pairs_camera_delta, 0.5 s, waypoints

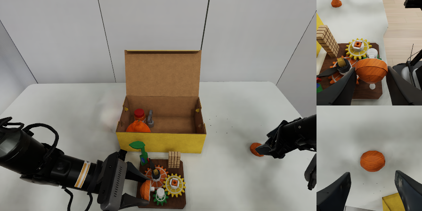R 331 115 512, -25 45 86, -76 46 -46, 67. L -35 204 406, 86 39 32, -4 68 -73, 45. Camera 491, -2 -73 -68

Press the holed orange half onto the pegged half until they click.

R: position x=+1 y=+0 z=-1 rotation rx=-0.2 ry=-0.3 rz=+0.2 grip=+1 | L: position x=+3 y=-2 z=-6 rotation rx=-0.2 ry=+1.6 rz=-0.7 grip=-45
